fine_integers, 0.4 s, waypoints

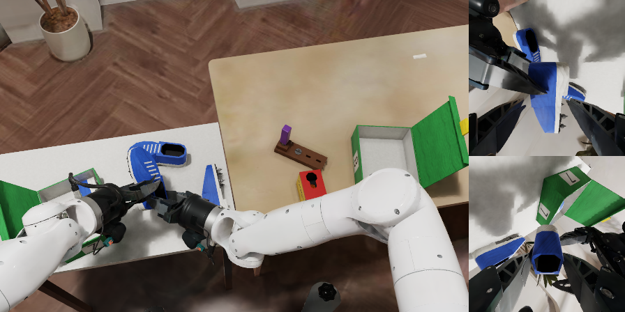R 473 194 122, 60 77 -23, -45 56 69, 44. L 496 211 148, 60 -54 -59, 19 82 -55, 74. Camera 41 62 1051, 48 -6 -88, -13 -99 0
47291,19386,12235,-1133,19681,11744,4392,49568,21111,14788,-137,23311,-7931,7434

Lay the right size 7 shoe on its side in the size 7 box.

47296,19383,12219,-1127,19674,11764,0,49555,21086,14788,-236,23294,-7890,2003
